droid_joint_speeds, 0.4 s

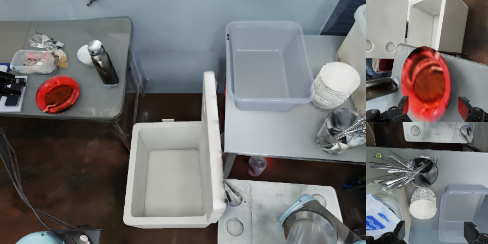R joints 44 -127 111 -95 -71 -41, 371 -463 1218, 48 -2 -87, 2 100 -1, 88. L joints 124 -29 51 -89 -132 33, 649 777 797, 13 -72 -68, -12 67 -73, 76. Camera 6 -1 1728, 46 6 -89, 3 -100 -5

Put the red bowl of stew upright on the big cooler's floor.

[0.00, 0.00, 0.00, 0.00, 0.00, 0.00, 0.00, -0.02, 0.04, 0.06, -0.11, 0.01, -0.03, 0.55]
